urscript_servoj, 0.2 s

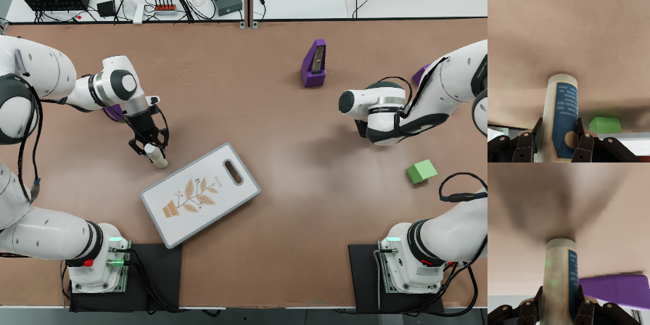R joints 13 19 6 -139 -69 118 -24, 449 -568 70, 15 -80 -58, 98 19 0, 42. L joints -10 18 -5 -134 -24 111 -19, 296 345 70, -66 -25 -71, 35 -94 0, 42. Camera -85 17 1041, 35 2 -94, 0 -100 -2
servoj([0.2192, 0.3331, 0.1039, -2.4190, -1.2129, 2.0537, -0.4217]) # right
rq_move(134) # right
servoj([-0.1767, 0.3118, -0.0905, -2.3339, -0.4218, 1.9347, -0.3403]) # left
rq_move(134) # left

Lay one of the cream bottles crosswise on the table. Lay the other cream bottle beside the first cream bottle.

servoj([0.2198, 0.2013, 0.1228, -2.4542, -1.1430, 2.0152, -0.5230]) # right
rq_move(248) # right
servoj([-0.1710, 0.2026, -0.0878, -2.3294, -0.4073, 1.8231, -0.3774]) # left
rq_move(249) # left
